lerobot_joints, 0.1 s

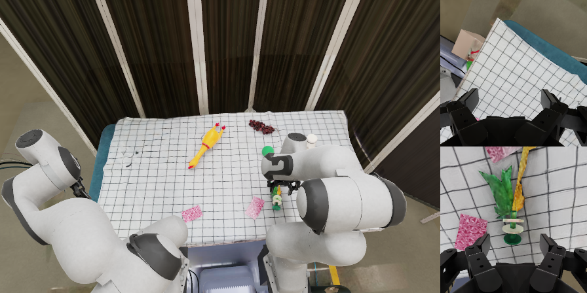R joints -1 -14 -1 -167 2 138 -39, 272 -256 93, -25 4 -97, -18 -98 0, 68. L joints 29 -41 20 -150 14 110 -128, 210 521 315, 0 0 -100, 84 54 0, 85. Camera -198 30 1210, 54 -1 -84, -3 -100 0
{"right_j1.pos": -1.1, "right_j2.pos": -14.3, "right_j3.pos": -1.4, "right_j4.pos": -166.9, "right_j5.pos": 1.9, "right_j6.pos": 137.8, "right_j7.pos": -38.8, "right_grip.pos": 80, "left_j1.pos": 29.2, "left_j2.pos": -40.8, "left_j3.pos": 20.0, "left_j4.pos": -149.8, "left_j5.pos": 13.8, "left_j6.pos": 109.9, "left_j7.pos": -128.2, "left_grip.pos": 100}

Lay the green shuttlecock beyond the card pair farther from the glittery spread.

{"right_j1.pos": -1.1, "right_j2.pos": -14.1, "right_j3.pos": -1.5, "right_j4.pos": -167.1, "right_j5.pos": 2.6, "right_j6.pos": 138.0, "right_j7.pos": -38.9, "right_grip.pos": 80, "left_j1.pos": 29.2, "left_j2.pos": -40.8, "left_j3.pos": 20.0, "left_j4.pos": -149.8, "left_j5.pos": 13.8, "left_j6.pos": 109.9, "left_j7.pos": -128.2, "left_grip.pos": 100}
